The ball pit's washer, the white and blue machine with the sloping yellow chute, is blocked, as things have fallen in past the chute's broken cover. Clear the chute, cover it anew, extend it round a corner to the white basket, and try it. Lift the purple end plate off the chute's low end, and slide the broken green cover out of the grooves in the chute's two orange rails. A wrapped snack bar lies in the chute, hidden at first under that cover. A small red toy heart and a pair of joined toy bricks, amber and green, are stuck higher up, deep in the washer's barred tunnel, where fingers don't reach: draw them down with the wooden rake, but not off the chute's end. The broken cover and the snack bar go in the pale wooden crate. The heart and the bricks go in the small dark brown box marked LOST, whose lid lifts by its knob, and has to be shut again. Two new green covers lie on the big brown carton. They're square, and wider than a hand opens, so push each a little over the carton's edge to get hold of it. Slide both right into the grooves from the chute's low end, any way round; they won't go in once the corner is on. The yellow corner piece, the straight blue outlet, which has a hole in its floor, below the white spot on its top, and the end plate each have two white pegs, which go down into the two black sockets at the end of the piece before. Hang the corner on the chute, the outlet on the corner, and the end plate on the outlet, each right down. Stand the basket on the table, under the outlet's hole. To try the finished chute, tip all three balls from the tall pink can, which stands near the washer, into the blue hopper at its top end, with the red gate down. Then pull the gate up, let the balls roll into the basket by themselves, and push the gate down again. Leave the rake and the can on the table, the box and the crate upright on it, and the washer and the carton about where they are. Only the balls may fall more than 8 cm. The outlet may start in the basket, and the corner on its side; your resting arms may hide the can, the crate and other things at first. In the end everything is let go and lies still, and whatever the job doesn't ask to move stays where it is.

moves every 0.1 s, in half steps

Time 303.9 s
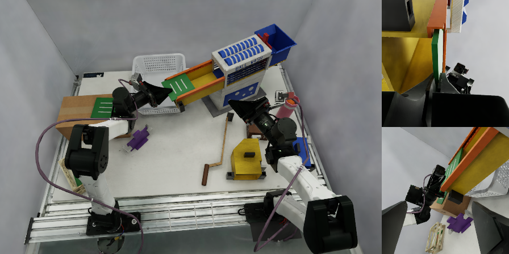C559 R538662371444484581533586540083 L480675398581494558494400497005

L518500507
L516500507
L516500507
L516500507
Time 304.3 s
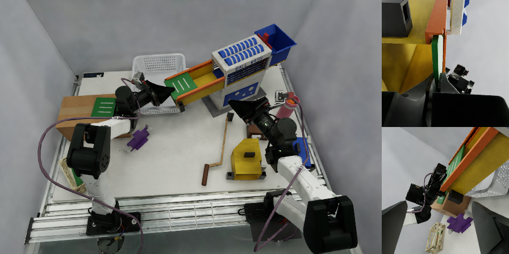C559 R538662371444484581533586540083 L483675399581494558494400497005

L516500507
L516500507
L515500509
L514502507
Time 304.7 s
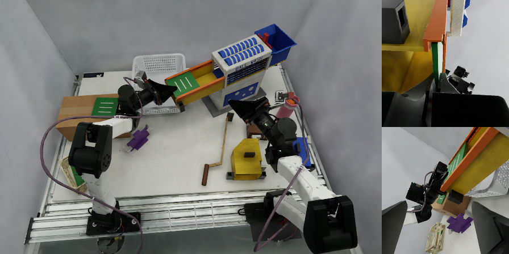C559 R538662371444484581533586540083 L485675400581494558494400497005

L516500507
L516500507
L512500505
L506502502
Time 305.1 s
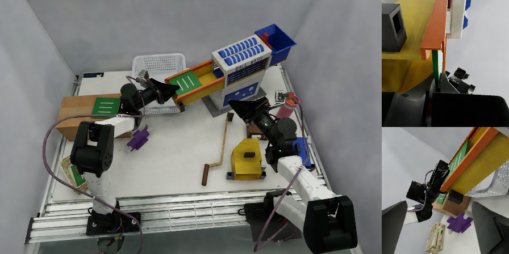C559 R538662371444484581533586540083 L487675401581494558494400497005

hold
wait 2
L502502500500502500533
L502502500500502500533
L480504493500500500529
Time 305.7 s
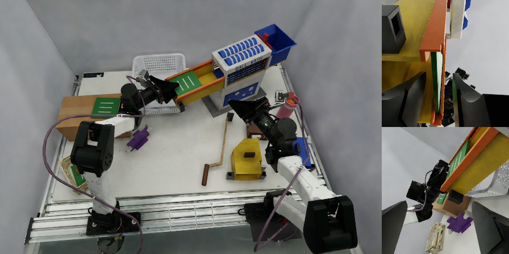C559 R538662371444484581533586540083 L487674401581494558494400497035

L459508483
L444510472
L426512461
L412504460502500502500
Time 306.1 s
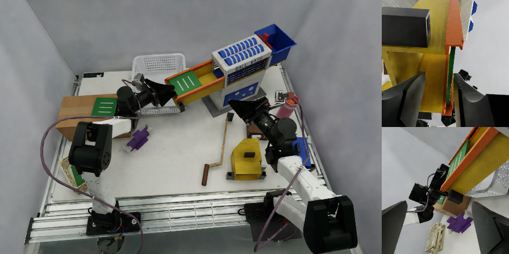C559 R538662371444484581533586540083 L481679401580496560495400500037

L410486458508500503500
L415484487511496511500
L423486513513490519500
L436490532513488523500
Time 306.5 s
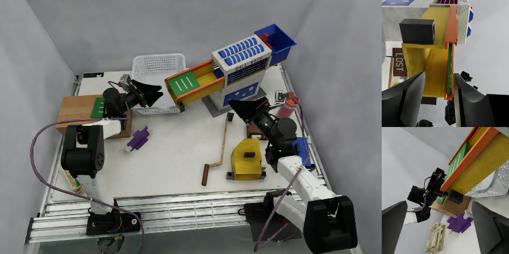C559 R538662371444484581533586540083 L468679402576498565499400497037

L445490549512486529517
L446492561510482533517
L450506557506482530513
L446524565500478534500
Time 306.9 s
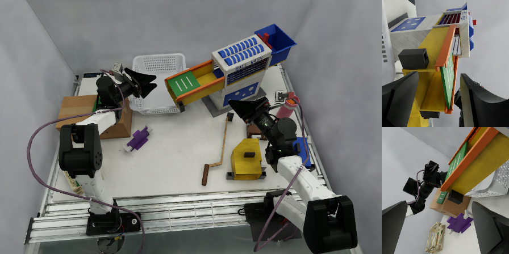C559 R538662371444484581533586540083 L462674411571501570513402488054

L439540570496476538500
L446544561492478534500
L440544558492478538500
L434546556489478541500
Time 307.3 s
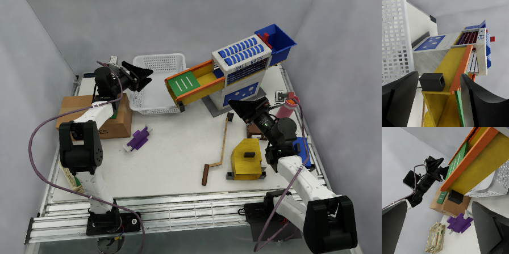C559 R538662371444484581533586540083 L457676419564510576528405489054

L426544557491478548500
L418546553489478553500
L415552541484480555500
L414554531482484557500
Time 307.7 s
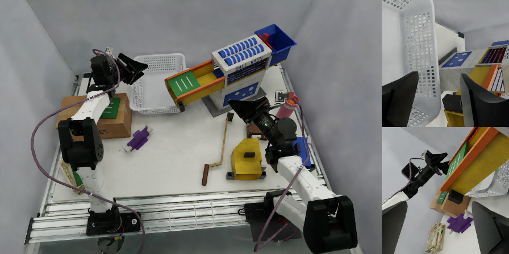C559 R538662371444484581533586540083 L448678430551525582553415493054

L415556517480488557500
L413558507478490557500
L412556494474492556500
L415552487474496556500
